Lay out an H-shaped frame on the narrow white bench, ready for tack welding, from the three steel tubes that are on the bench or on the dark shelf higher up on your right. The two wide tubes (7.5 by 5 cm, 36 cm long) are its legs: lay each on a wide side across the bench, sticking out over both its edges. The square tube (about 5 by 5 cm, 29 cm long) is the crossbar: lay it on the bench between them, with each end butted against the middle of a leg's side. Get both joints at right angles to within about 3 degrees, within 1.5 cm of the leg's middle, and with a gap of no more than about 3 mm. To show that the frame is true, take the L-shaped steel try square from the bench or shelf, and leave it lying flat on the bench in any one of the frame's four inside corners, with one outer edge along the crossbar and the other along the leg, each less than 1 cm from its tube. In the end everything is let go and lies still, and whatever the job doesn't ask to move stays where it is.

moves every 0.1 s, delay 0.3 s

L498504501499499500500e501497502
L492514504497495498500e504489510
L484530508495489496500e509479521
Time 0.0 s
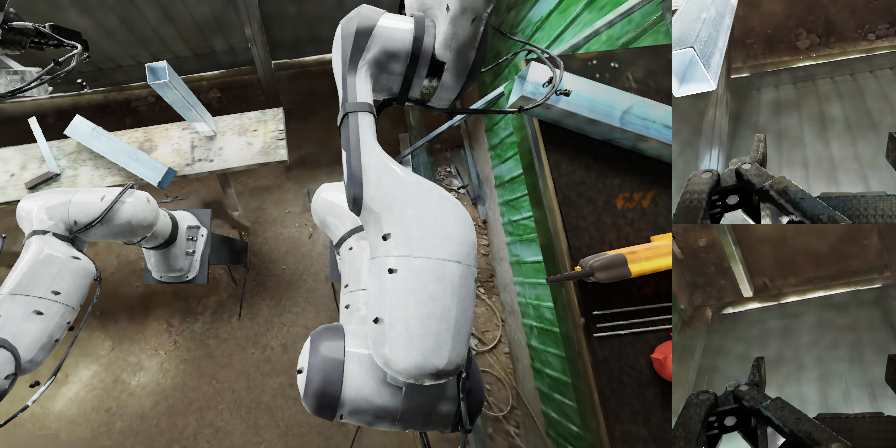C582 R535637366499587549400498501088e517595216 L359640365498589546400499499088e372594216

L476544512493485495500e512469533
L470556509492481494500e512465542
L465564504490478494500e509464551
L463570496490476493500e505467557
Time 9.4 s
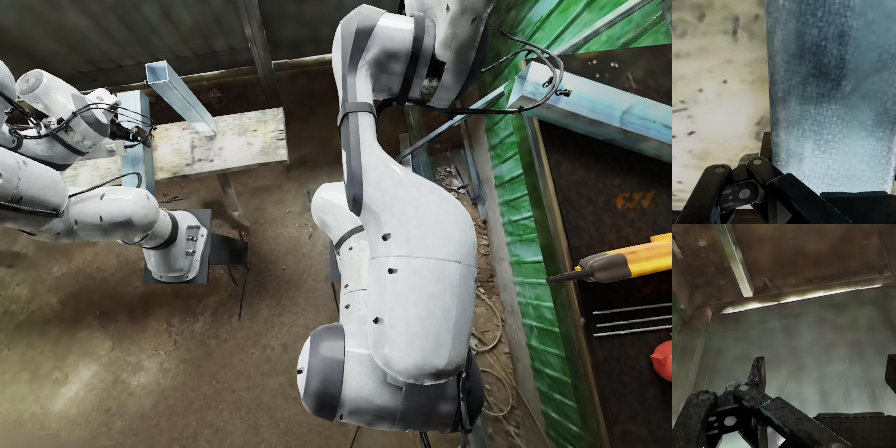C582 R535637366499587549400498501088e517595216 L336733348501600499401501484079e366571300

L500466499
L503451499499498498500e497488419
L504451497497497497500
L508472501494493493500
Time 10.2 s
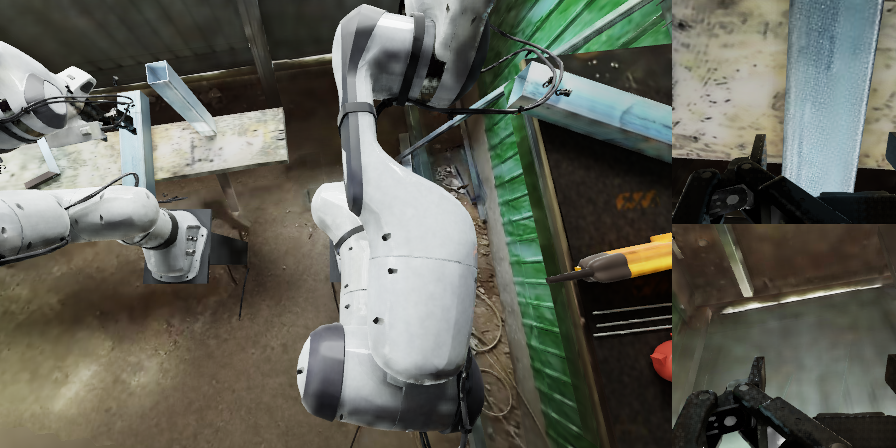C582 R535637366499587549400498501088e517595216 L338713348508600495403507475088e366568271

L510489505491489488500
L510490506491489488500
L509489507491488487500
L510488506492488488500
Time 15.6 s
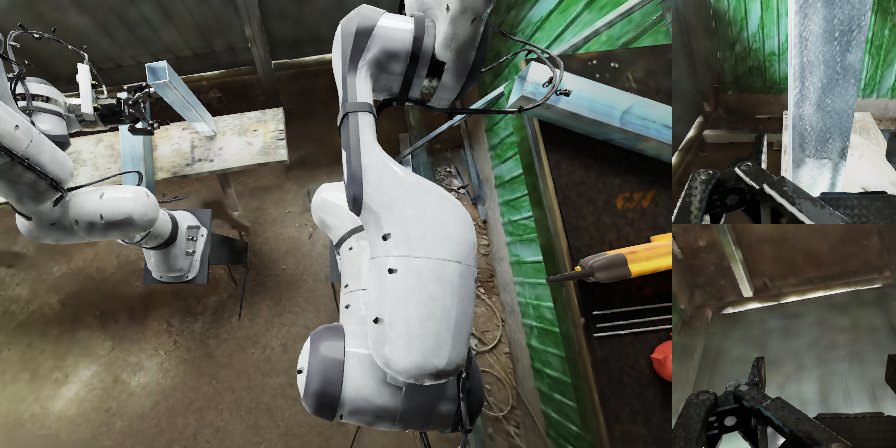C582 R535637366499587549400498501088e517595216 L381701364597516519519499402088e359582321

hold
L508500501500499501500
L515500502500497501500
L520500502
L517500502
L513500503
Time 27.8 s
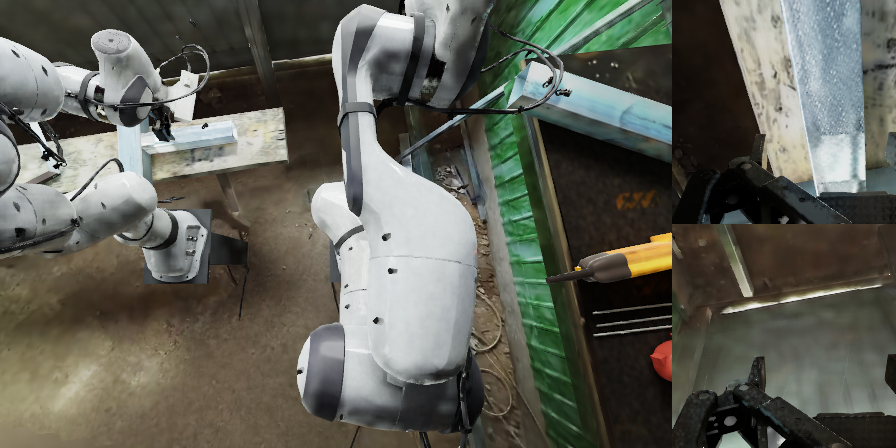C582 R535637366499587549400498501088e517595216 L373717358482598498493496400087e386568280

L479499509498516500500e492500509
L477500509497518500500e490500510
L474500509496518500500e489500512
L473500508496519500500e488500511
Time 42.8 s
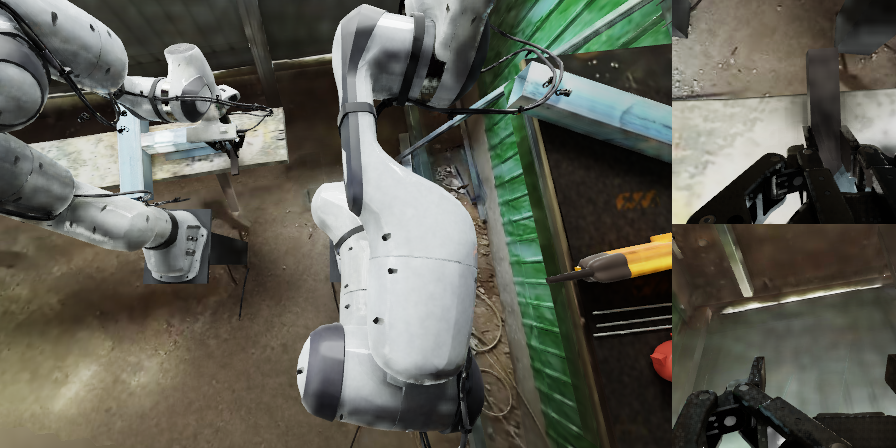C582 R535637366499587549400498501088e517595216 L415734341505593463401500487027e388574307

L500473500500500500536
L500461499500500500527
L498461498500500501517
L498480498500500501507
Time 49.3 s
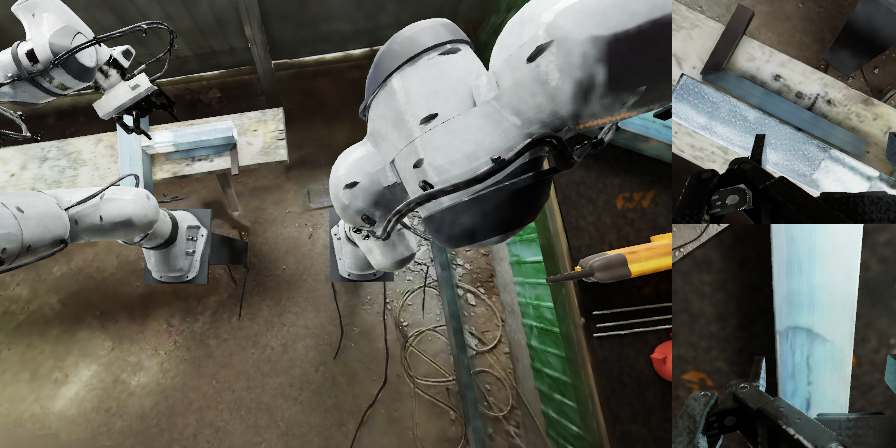C582 R636618321498600500534500594088e527568280 L377702346523593470420500440088e374567271

R496509502
R496507501
R496506501
R496506501
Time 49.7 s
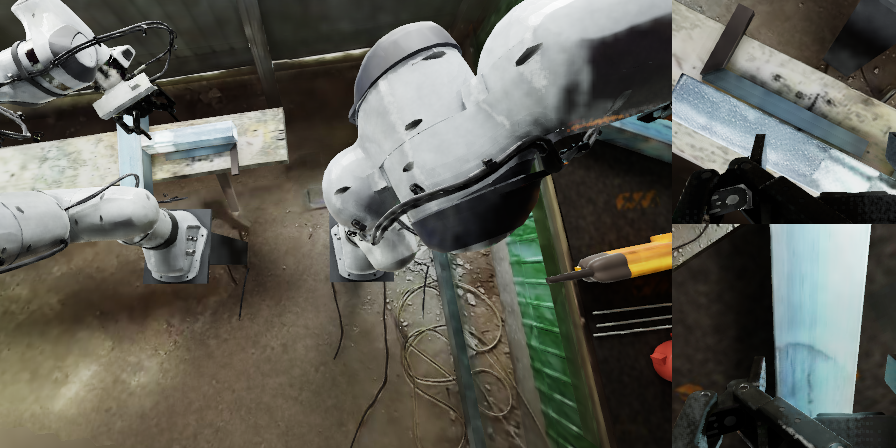C582 R634621322499600500533500594088e525567279 L377702346523593470420500440088e374567271

R496507502
R498504501
hold
hold
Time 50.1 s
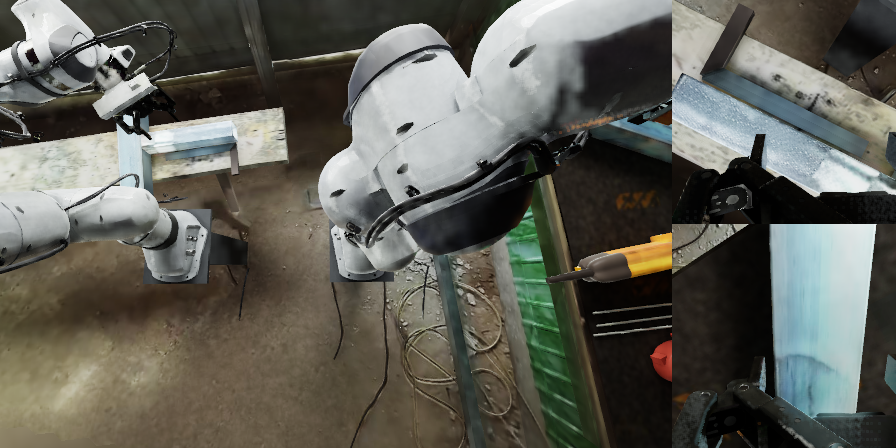C582 R633624323499600500533500594088e523567278 L377702346523593470420500440088e374567271

hold
R500508499
R500516499
R500521499
R500518500
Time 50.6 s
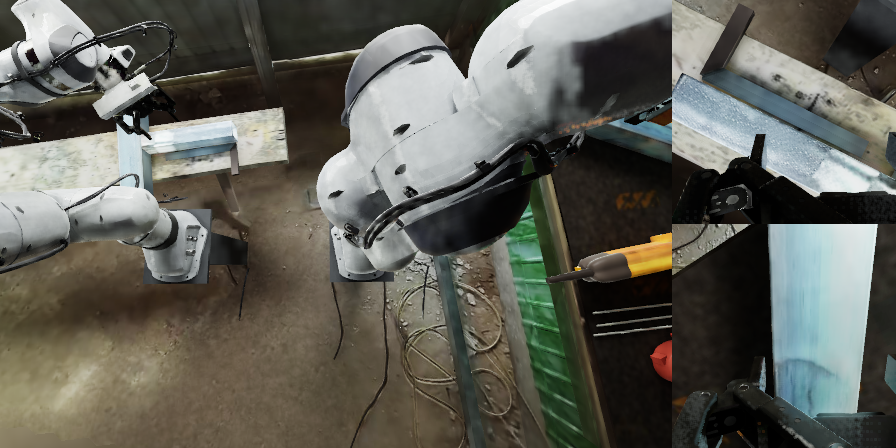C582 R632625323499600500533500594088e523567278 L377702346523593470420500440088e374567271

R499513499
R499510499
R500508500
R500508500
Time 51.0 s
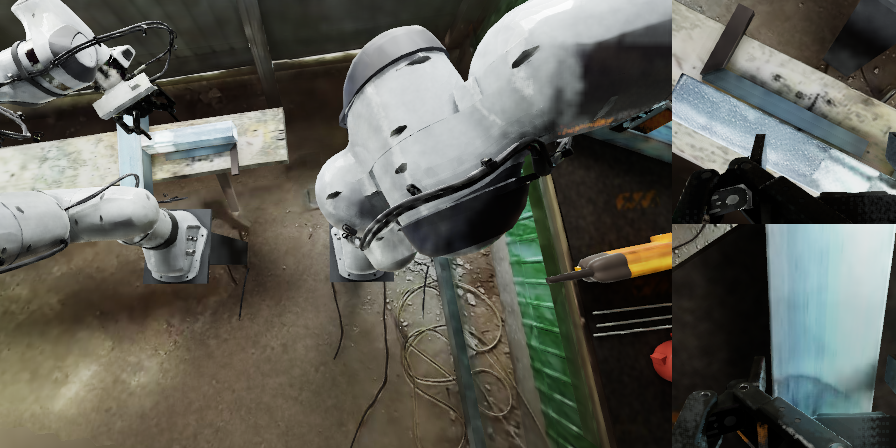C582 R632632323499600500533500594088e522567278 L377702346523593470420500440088e374567271

R500508500
R500508500
R500507500
R500506500
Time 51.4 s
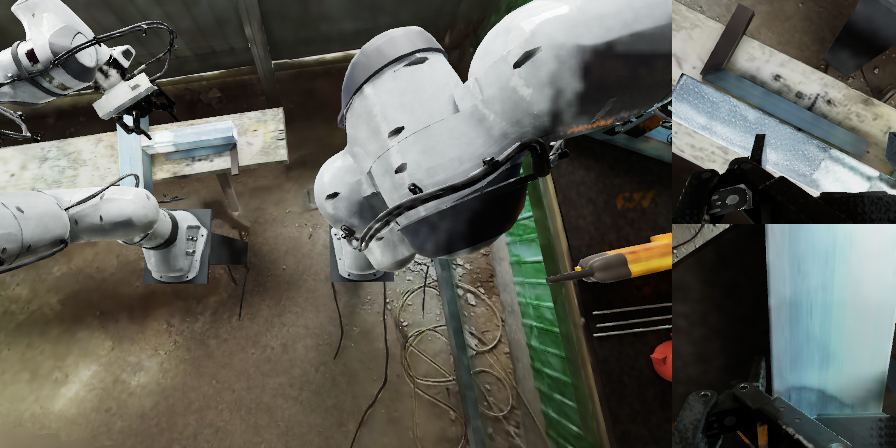C582 R632636323499600500533500594088e522567278 L377702346523593470420500440088e374567271

R500504500
hold
hold
hold
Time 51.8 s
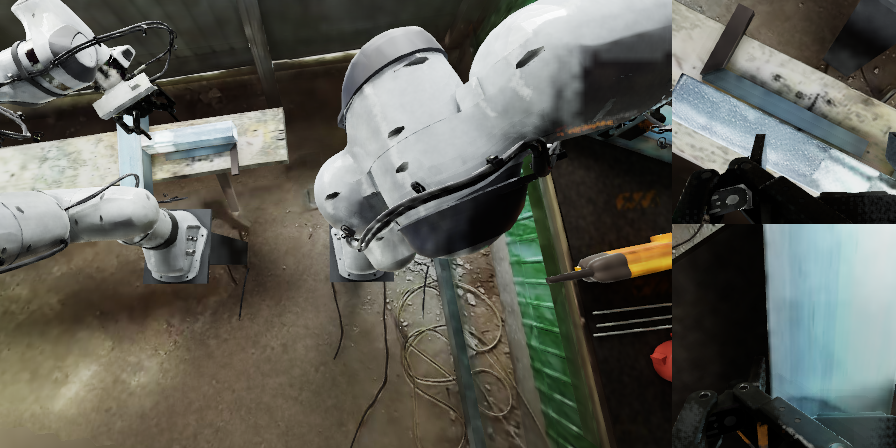C582 R632638323499600500533500594088e522567278 L377702346523593470420500440088e374567271

R500500500500501500460
R500500499500501500460
R500500499500500500460
R500500500500500500460
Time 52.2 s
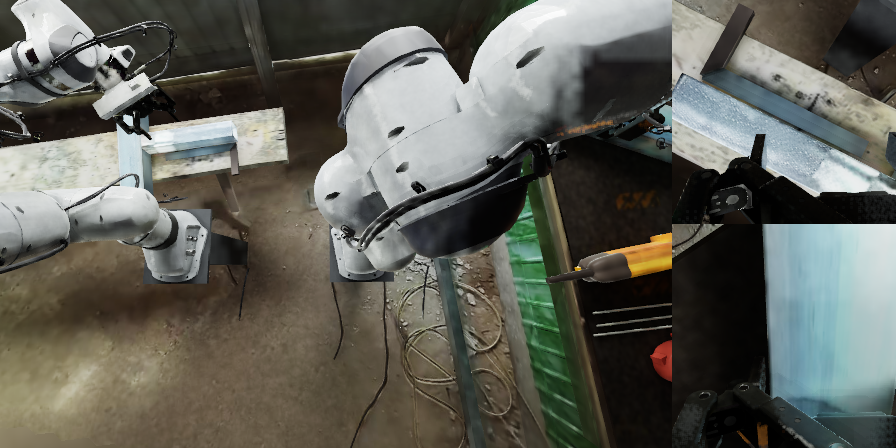C582 R632638323499600500534500594086e522567278 L377702346523593470420500440088e374567271

R500500500500500500460
R500500500500500500460
R500485500
R500470500
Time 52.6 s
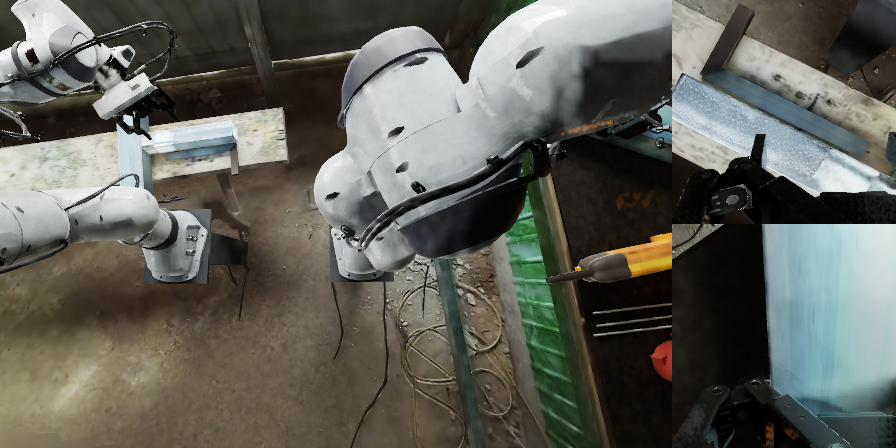C582 R632638323499600500534500594077e522567278 L377702346523593470420500440088e374567271

R494452500
R487446500
R473455500
R465463501
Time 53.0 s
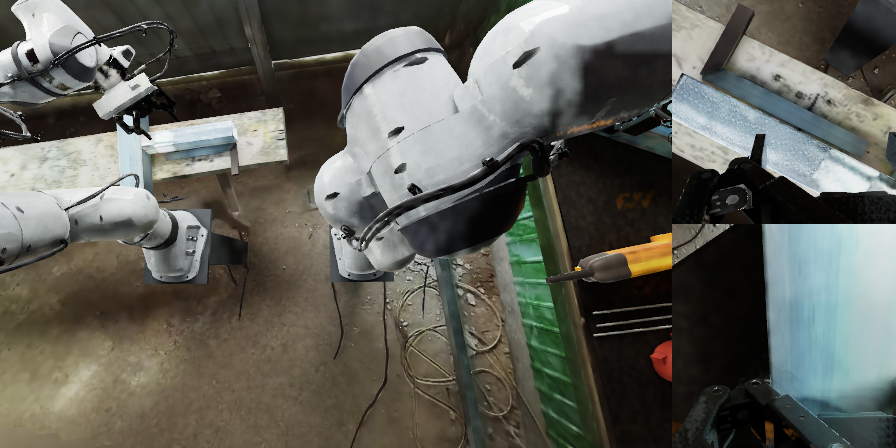C582 R632632323499600500534500594077e521567277 L377702346523593470420500440088e374567271

R460469502
R460468501
R461468500
R461468500
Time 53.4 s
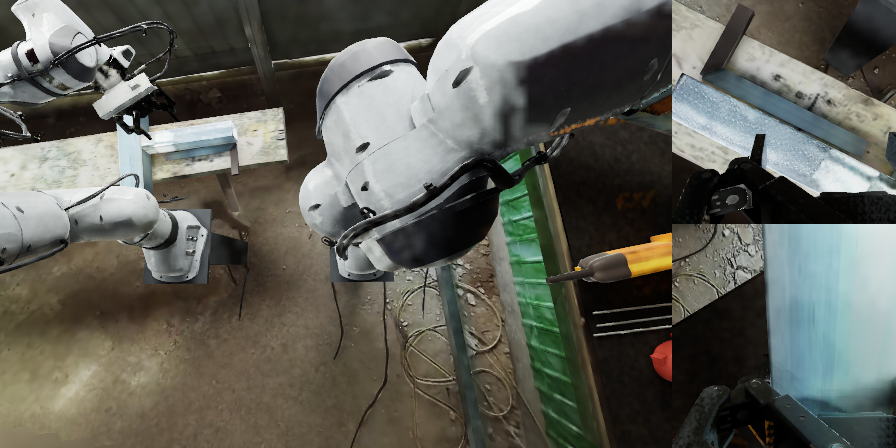C582 R620615322499600500534500594077e514568275 L377702346523593470420500440088e374567271

R464470501
R466472502
R482483502
R495492501
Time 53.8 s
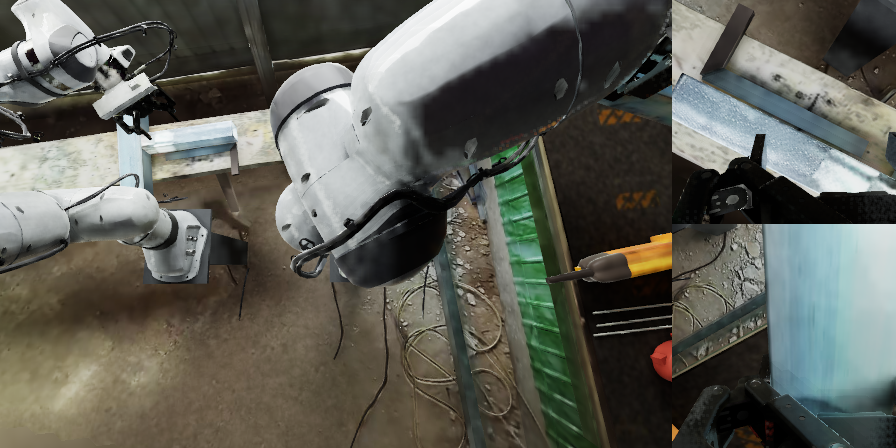C582 R604604322499600500534500594077e504569271 L377702346523593470420500440088e374567271

R504498501
R503497501
R500494501
R499494501
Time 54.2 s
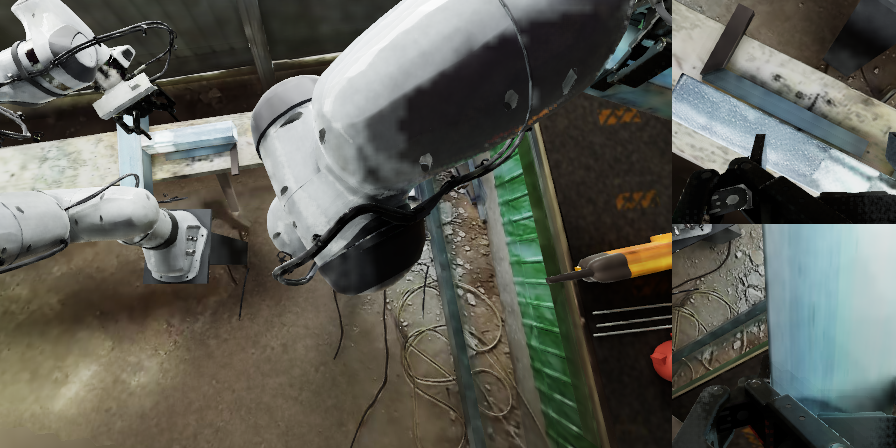C582 R597599322499600500534501594077e500570269 L377702346523593470420500440088e374567271

R499497501
R500499500
hold
hold
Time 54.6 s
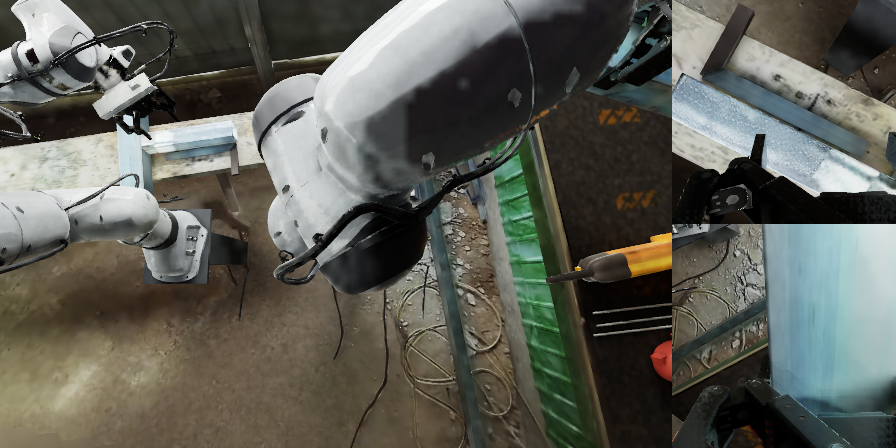C582 R597598322499600500534500594077e501570269 L377702346523593470420500440088e374567271

R501503507500498499490e502500500
R502513523498493499490e506498501
R500528547497487498490e512497503
R495544569496481498490e518496507
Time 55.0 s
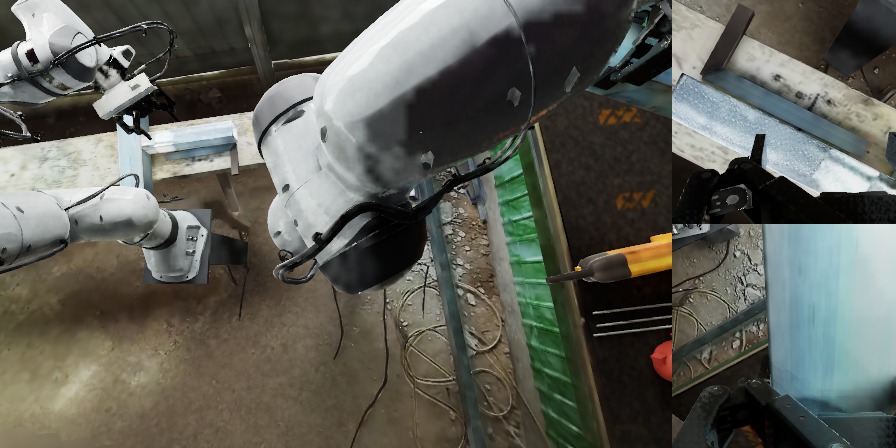C582 R597598323499600500534500594077e501570269 L377702346523593470420500440088e374567271

R484556585496475497490e520496509
R466566594495470497490e521496513
R443576600496467496490e520497517
R417585596497463496490e517498521
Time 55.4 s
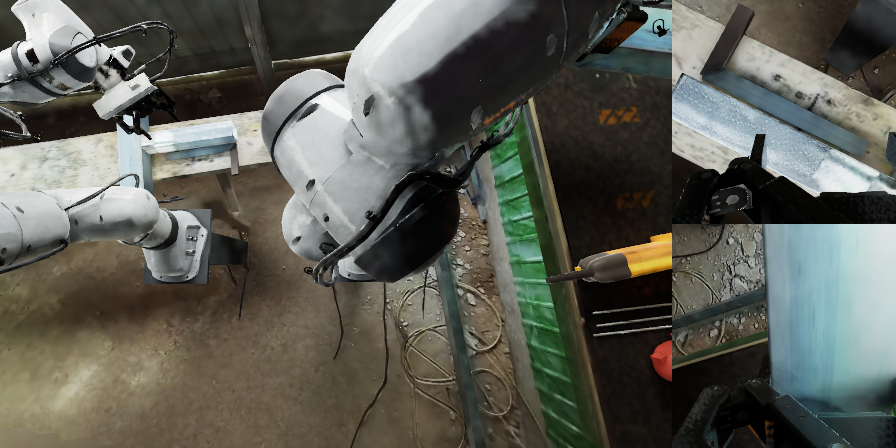C582 R595612345502600496510504599077e506569272 L377702346523593470420500440088e374567271

R392591583498460497490e512500523
R371593563499458498490e507501527
R358592538499458500490e502503528
R353588509500459501490e496504528
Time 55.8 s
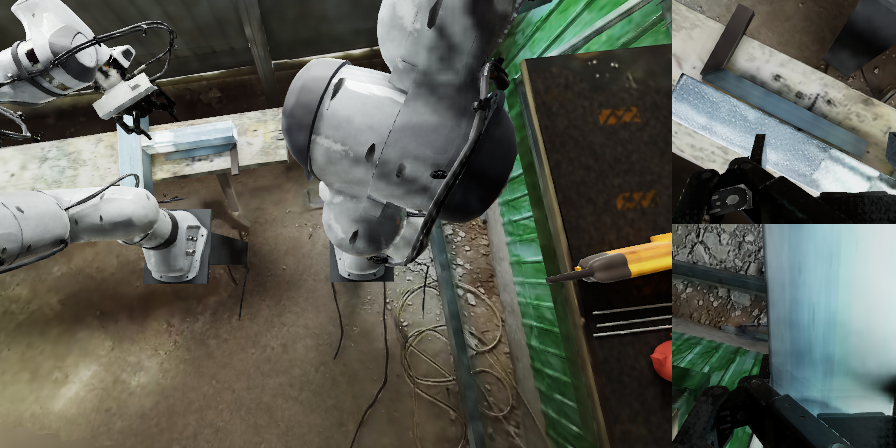C582 R558651391510599494450510586077e514568282 L377702346523593470420500440088e374567271

R355581481500460503490e491505525
R366572459500462504490e487506521
R384561442499466505490e485506518
R406550437499471505490e485506515
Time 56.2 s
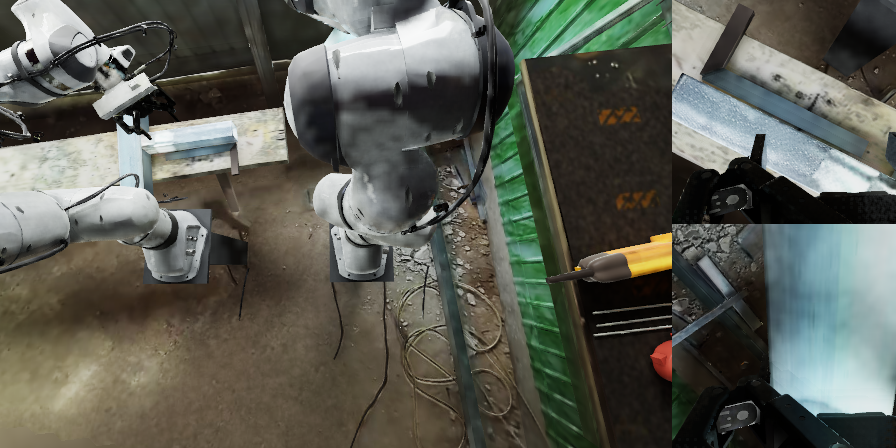C582 R501685399510600499411509545077e515569293 L377702346523593470420500440088e374567271

R429538439499476504490e485505510
R453526451499483503490e488504505
R477513472500490502490e494502501
R496504492500497500490e499500499
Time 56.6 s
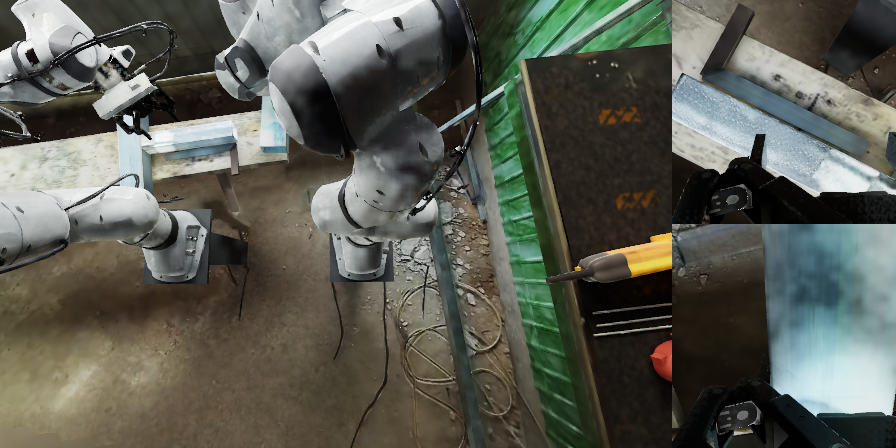C582 R449712371502600499400501492077e508572302 L377702346523593470420500440088e374567271

R503500500
R503500499
R501500497
R502501497
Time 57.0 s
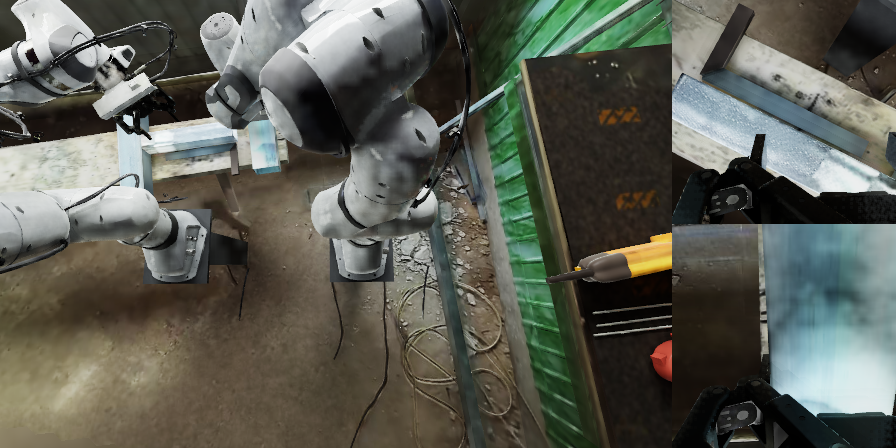C582 R443715364500600499401499485077e506573303 L377702346523593470420500440088e374567271

R502500498
R502500498
hold
hold
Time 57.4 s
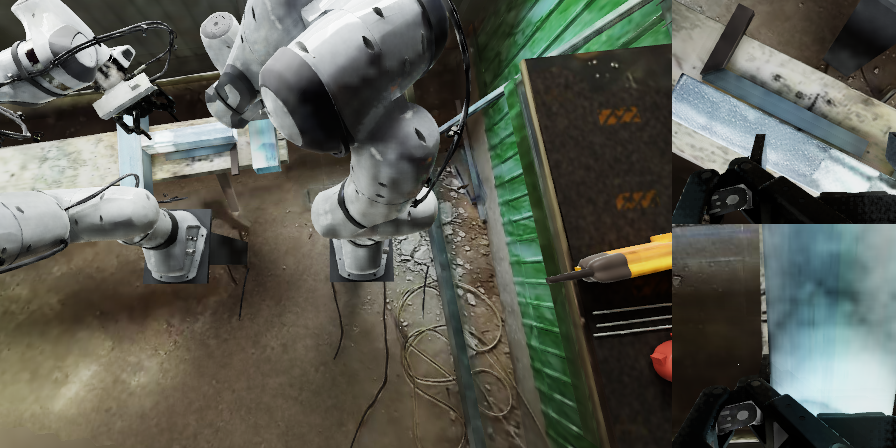C582 R443715364500600499401500485077e506573303 L377702346523593470420500440088e374567271

hold
hold
hold
R490504499
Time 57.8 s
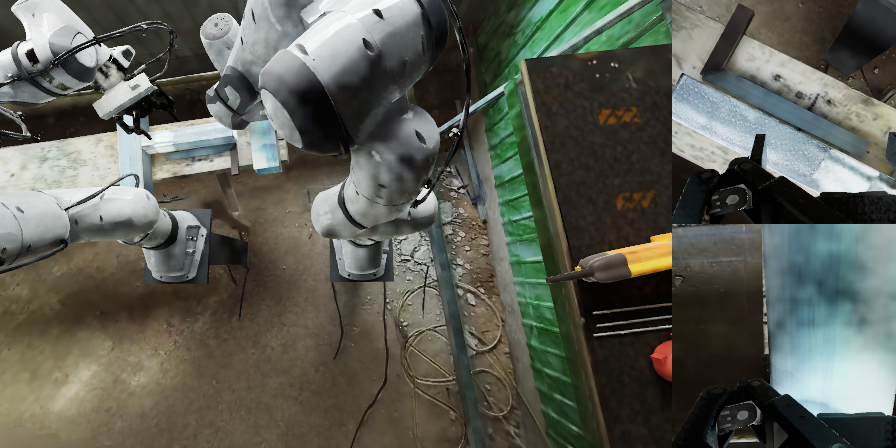C582 R444715364500600499401500484077e505573304 L377702346523593470420500440088e374567271

R480509497
R471515496
R472518497
R485511501
R494513501
R499516501
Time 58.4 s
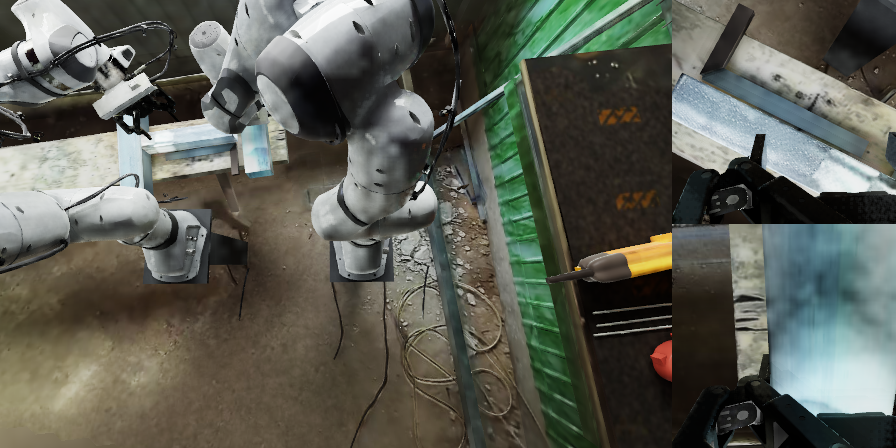C582 R434720362500600499401500484077e503576310 L377702346523593470420500440088e374567271

R496521499
R495515499
R498509502
R499507501
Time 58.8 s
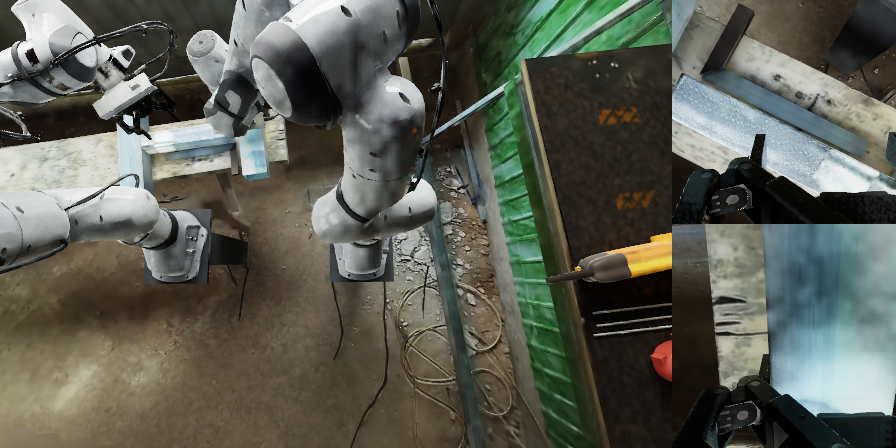C582 R433725362501600499401501485077e501579315 L377702346523593470420500440088e374567271

R499510499
R499510499
R499508500
R498507500
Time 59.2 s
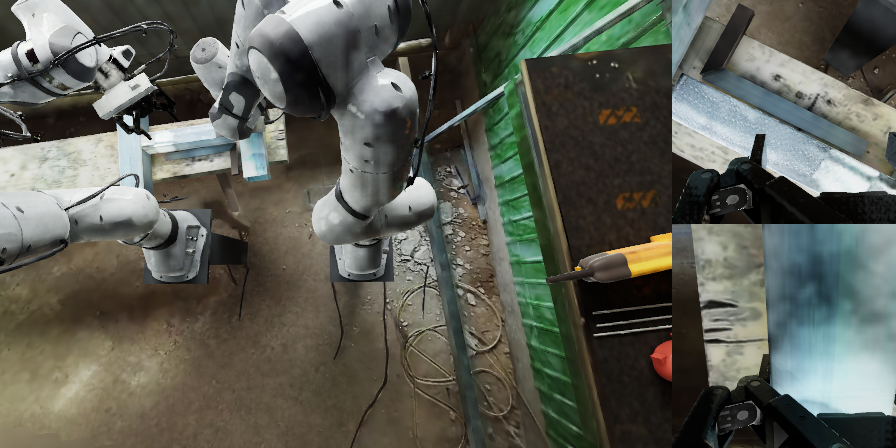C582 R432730362501600499401501485077e499581319 L377702346523593470420500440088e374567271

R498508500
R499505500
R500503499
R500502499
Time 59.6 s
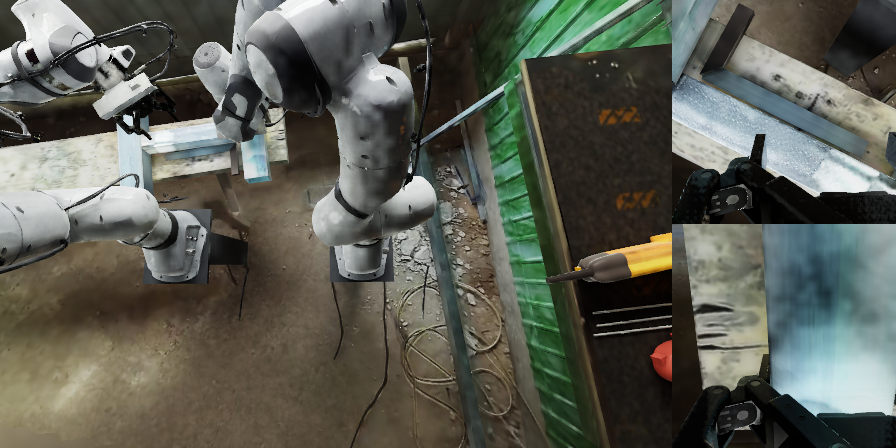C582 R432733362501600499401501485077e498583321 L377702346523593470420500440088e374567271

R500502499
R500502499
R500502499
R500502499
R500502499
R500502499
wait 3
R500501499500500500514
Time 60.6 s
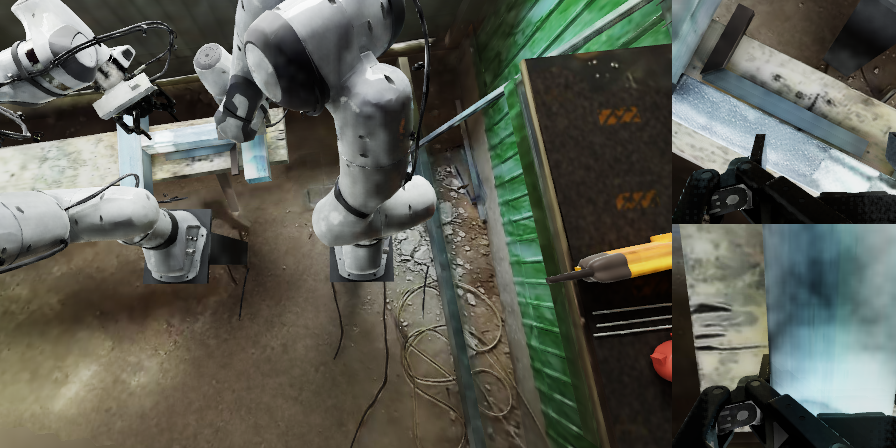C582 R432733362501600499401500485077e498583321 L377702346523593470420500440088e374567271

R500501499500500500511
R500501499500500500511
R501500500500500500506
R500492501500500505500
R500486500499500510500
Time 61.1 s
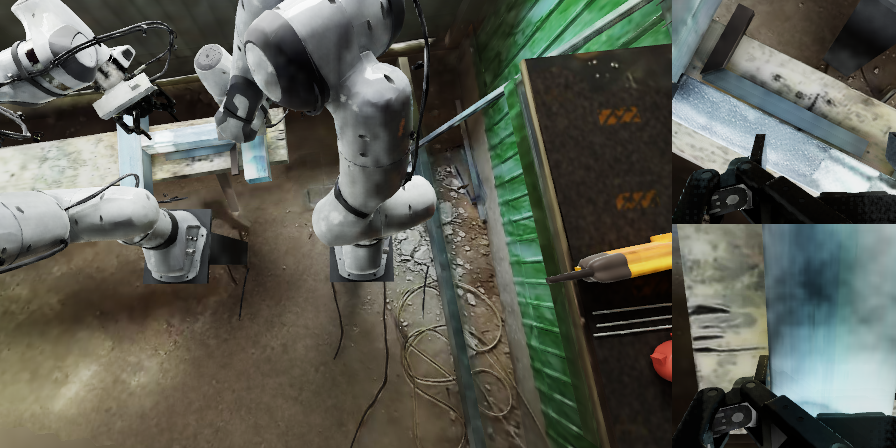C582 R432734362500600499401500484085e498583321 L377702346523593470420500440088e374567271

R502486498498500515500
R501489497497500518500
R499493497497500518500
R499494498497499516500
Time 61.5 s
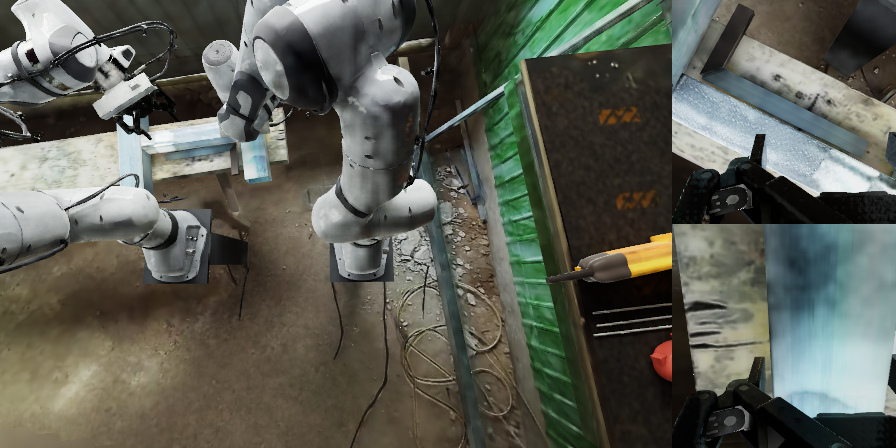C582 R431730362490599499402490485088e503582321 L377702346523593470420500440088e374567271

R494496497498499509500
R491497497499500503500
R487497496
R487498497
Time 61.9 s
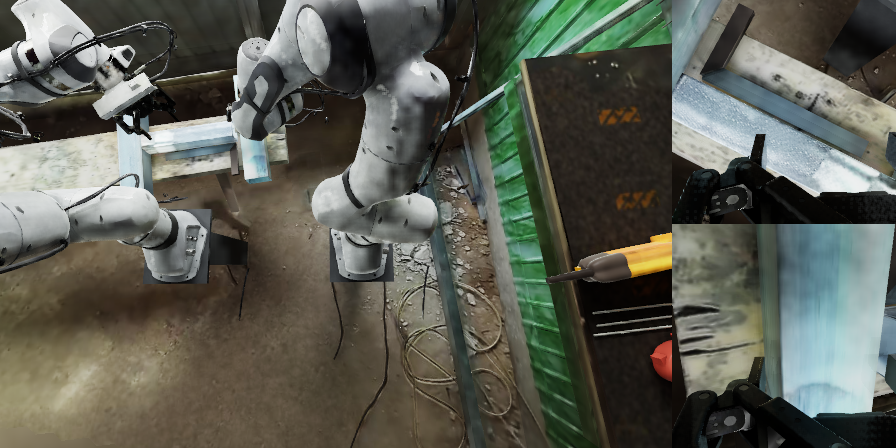C582 R431728362467594495407467486088e514583325 L377702346523593470420500440088e374567271

R488500499
R487501499
R488500498
R490500498
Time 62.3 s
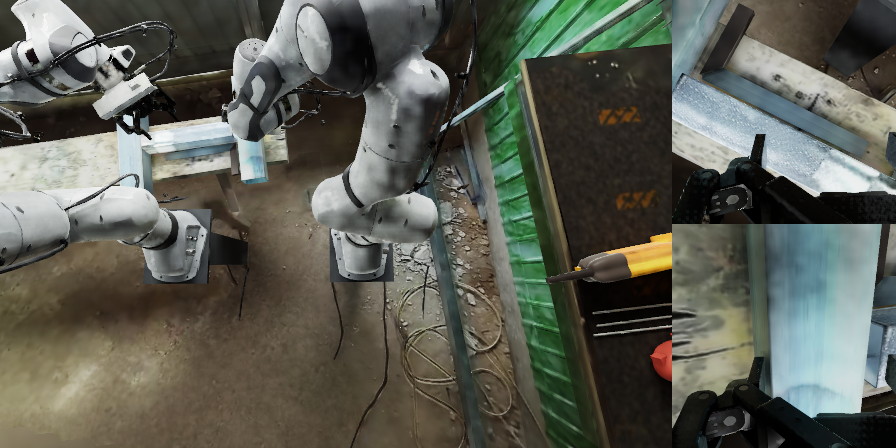C582 R427727361466594495407466486088e514583326 L377702346523593470420500440088e374567271

R495500499
R496499499
R501497499
R506496500
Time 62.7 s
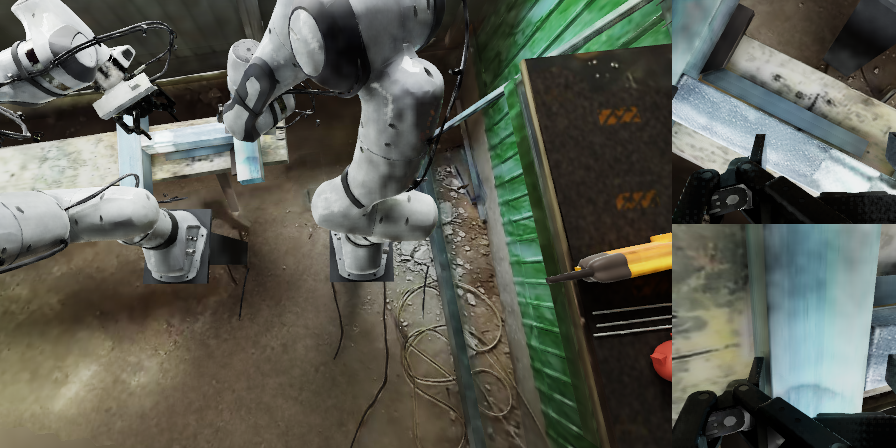C582 R424727361467594495407466486088e512584326 L377702346523593470420500440088e374567271

R506481500
R504468499
R501454498
R502451497
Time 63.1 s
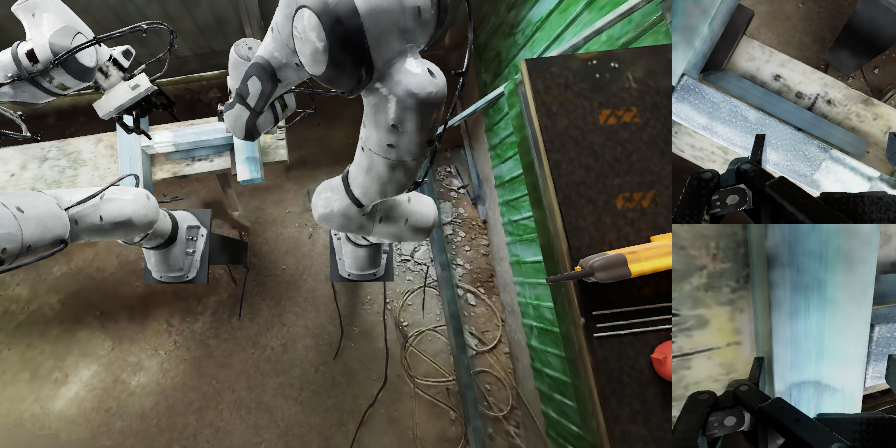C582 R425725361466594495407465486088e513582325 L377702346523593470420500440088e374567271

R503452498
R503471498
R501472497
R500480497
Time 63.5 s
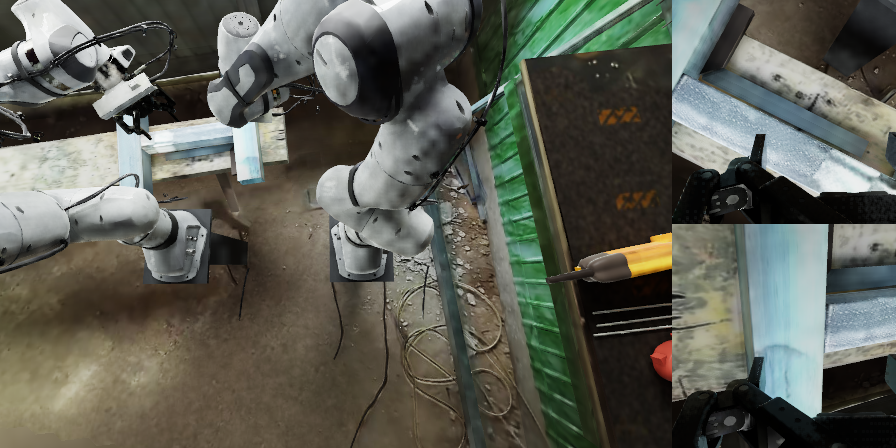C582 R425707361466594496407466486088e519575312 L377702346523593470420500440088e374567271

R501471498
R500465498
R501474498
R503493499
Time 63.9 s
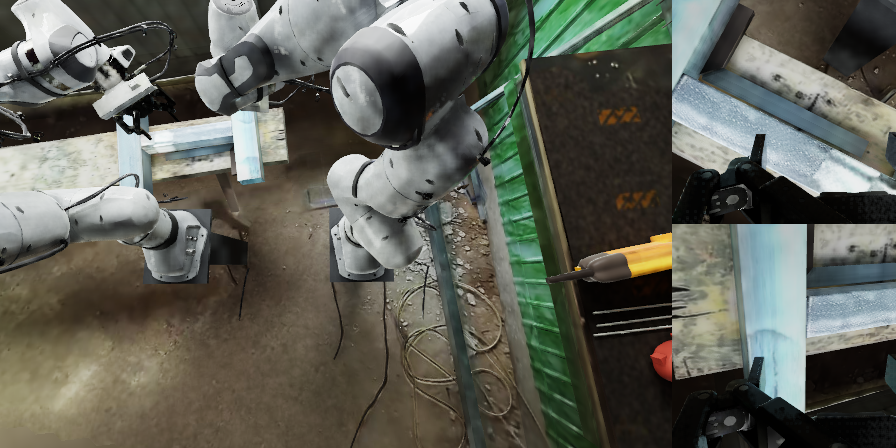C582 R426696361466594495407466486088e525572304 L377702346523593470420500440088e374567271

R501505497
R498502498
hold
hold
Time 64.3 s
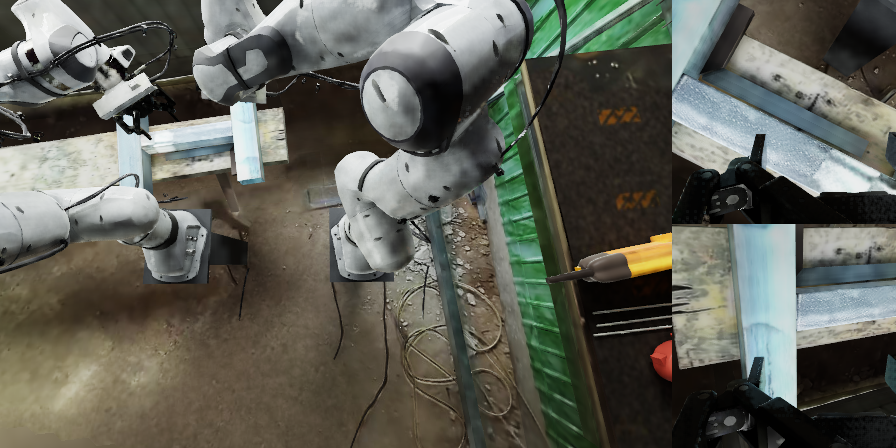C582 R426688361466594495407466486088e531572302 L377702346523593470420500440088e374567271

hold
hold
hold
hold
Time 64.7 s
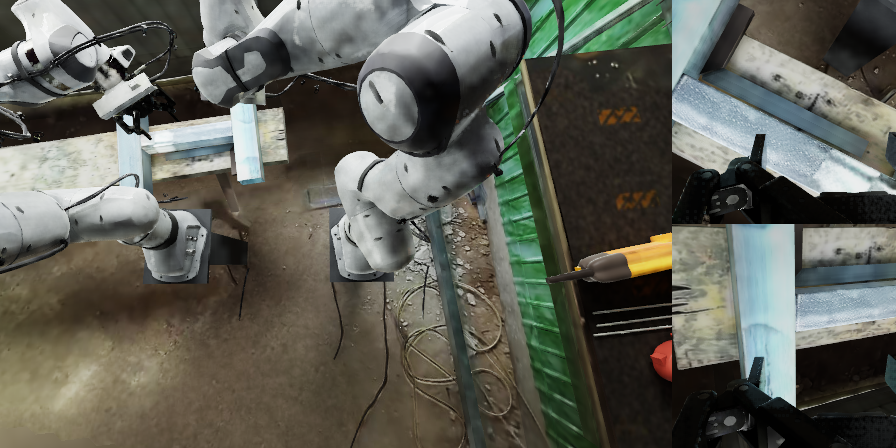C582 R426688361466594495407466486088e530572302 L377702346523593470420500440088e374567271

hold
hold
hold
hold
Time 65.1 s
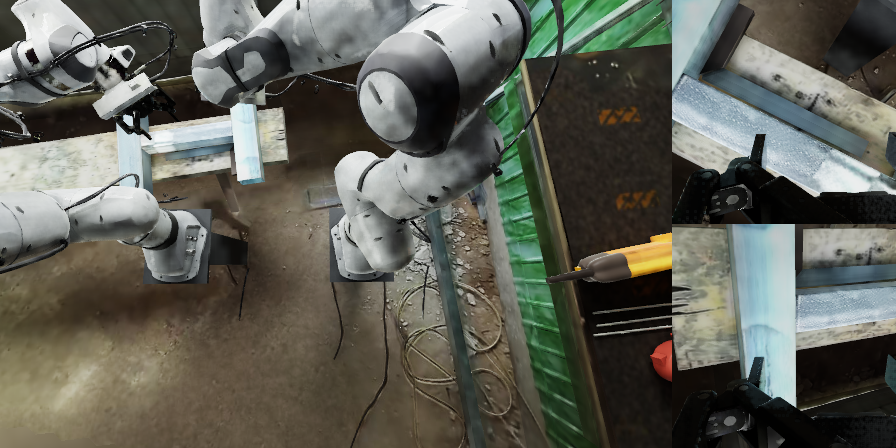C582 R426689361466594495407466486088e530572302 L377702346523593470420500440088e374567271

hold
hold
hold
hold
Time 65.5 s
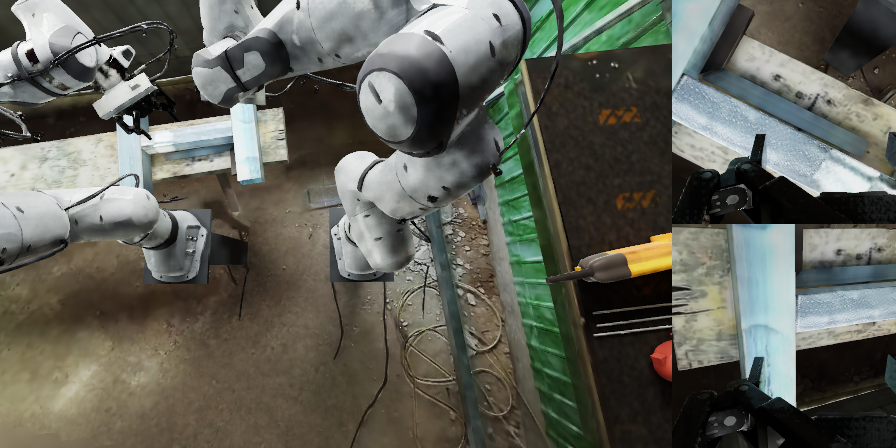C582 R426689361467594495407466486088e530572302 L377702346523593470420500440088e374567271

done
